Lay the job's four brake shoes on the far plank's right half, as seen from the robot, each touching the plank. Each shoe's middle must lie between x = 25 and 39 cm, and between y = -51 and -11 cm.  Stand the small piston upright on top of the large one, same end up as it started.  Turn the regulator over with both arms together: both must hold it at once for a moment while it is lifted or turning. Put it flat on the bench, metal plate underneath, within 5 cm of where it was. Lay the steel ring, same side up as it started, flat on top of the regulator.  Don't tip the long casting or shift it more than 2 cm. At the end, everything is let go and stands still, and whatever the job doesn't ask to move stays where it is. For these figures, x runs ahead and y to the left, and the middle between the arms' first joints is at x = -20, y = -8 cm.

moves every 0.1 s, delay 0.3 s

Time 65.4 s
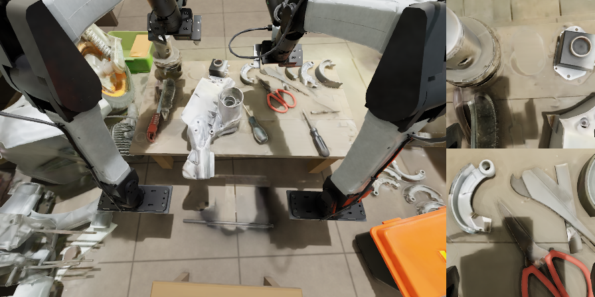C565 R537611377500589545600499501098 L463593382501590545600501496097

R503504504
R502504503
R500504501
R500504501
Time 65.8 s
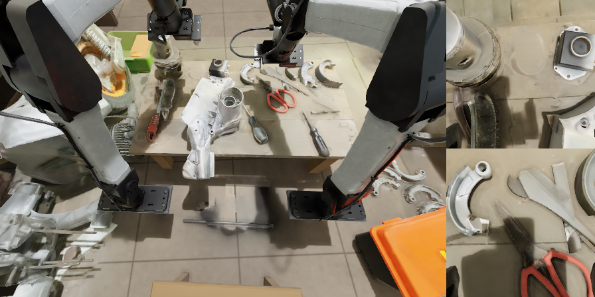C565 R538611377501589545600500498098 L463593382501590545600501496097

R500504501
R500504501
R500504501
R500504501
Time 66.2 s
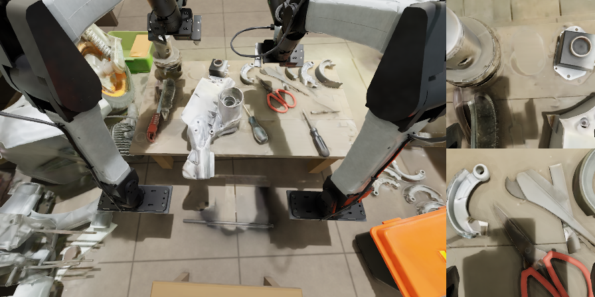C565 R538611378501589545600500496098 L463593382501590545600501496097

R500504501
R499502501
hold
hold
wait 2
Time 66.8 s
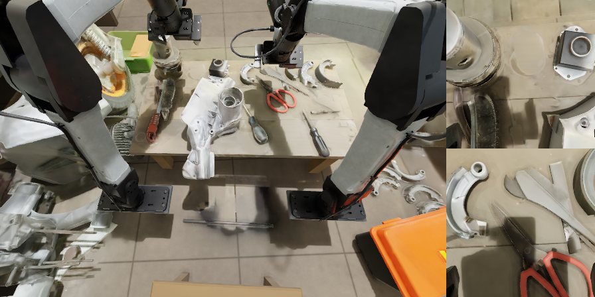C565 R538612378502589545600500496098 L463593382501590545600501496097

hold
hold
hold
hold
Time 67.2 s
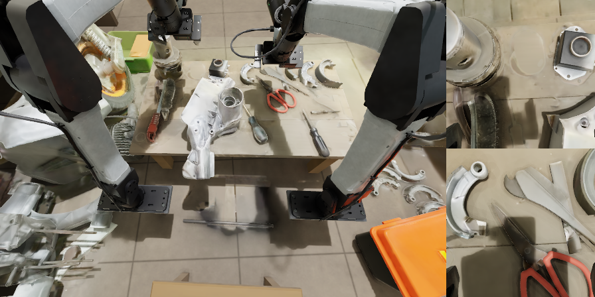C565 R538612378502590545600500496098 L463593382501590545600501496097

hold
hold
hold
hold
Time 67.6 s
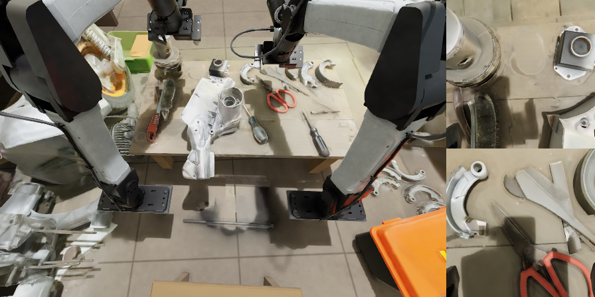C565 R538612378502590545600500496098 L463593382501590545600501496097

hold
hold
hold
hold
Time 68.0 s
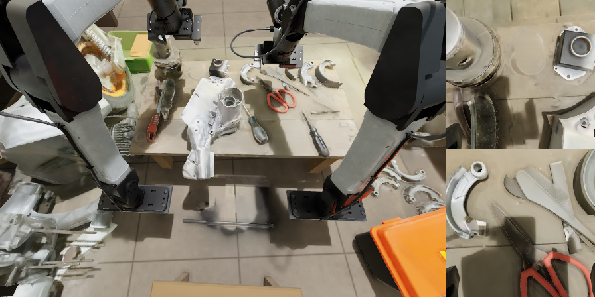C565 R538612378502589545600500496098 L463593382501590545600501496097

done
